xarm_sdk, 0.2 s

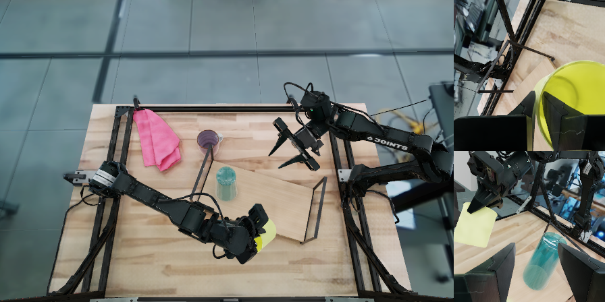R 12 -133 287, -56 79 -25, 74 62 26, 42. L -184 -83 218, 8 -80 -60, -46 50 -73, 7. Camera -303 13 1038, 42 0 -91, 0 -100 0
right.set_servo_cartesian([12.2, -132.7, 286.7, 133.8, -68.6, 173.8])
right.set_gripper_position(441)
left.set_servo_cartesian([-184.2, -83.2, 218.3, -129.2, -19.3, -159.5])
left.set_gripper_position(71)

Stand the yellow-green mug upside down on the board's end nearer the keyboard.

right.set_servo_cartesian([-8.4, -141.2, 271.9, 120.5, -67.5, 200.9])
right.set_gripper_position(446)
left.set_servo_cartesian([-176.4, -90.4, 256.0, -113.5, -2.5, -167.3])
left.set_gripper_position(0)
